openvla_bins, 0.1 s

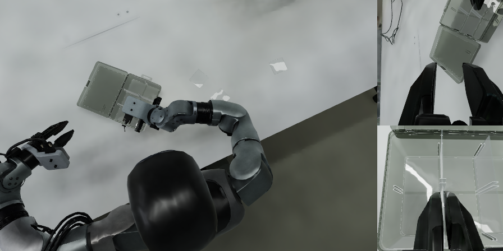R -164 -46 812, -63 -18 75, 38 -92 10, 2. L -316 8 663, 49 -61 63, 13 76 63, 26. Camera 846, 0 -12 -99

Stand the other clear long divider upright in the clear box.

128 128 129 128 128 128 0 128 128 128 128 128 128 82
